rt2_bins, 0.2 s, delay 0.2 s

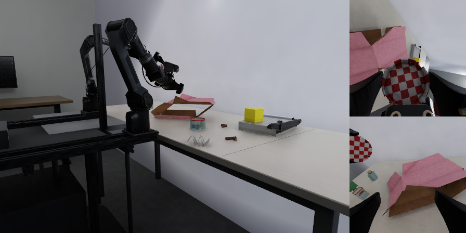R 277 -142 194, 77 57 -29, 48 -82 -32, 99. L 353 71 281, 45 -72 -52, 20 -49 85, 81. Camera -471 -1174 271, 58 79 -18, 80 -60 -1

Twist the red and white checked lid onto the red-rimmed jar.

0 128 142 134 140 129 149 0 120 115 118 111 148 120 75
